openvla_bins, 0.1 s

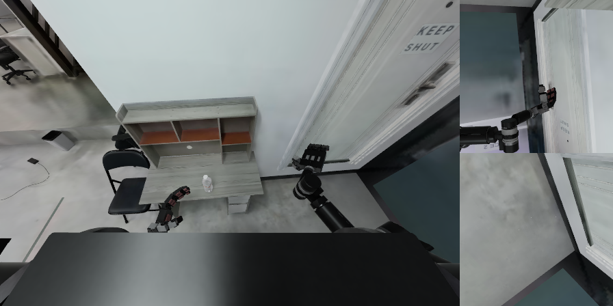R 494 78 930, -16 -22 96, 98 -11 14, 117, tips -37 85 167, 69 211 227, 66 239 202, 64 257 170. L -248 324 779, 44 -81 -40, -39 24 -89, 122, tips -35 -91 164, 69 -223 214, 66 -250 189, 61 -267 155. Base. Camera 1484, -1 -61 -79

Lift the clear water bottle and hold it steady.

128 128 128 128 128 128 255 128 128 128 128 128 128 128 128 128 128 128 128 128 128 128 128 128 128 255 128 128 128 128 128 128 128 128 128 128 128 128 131 130 127
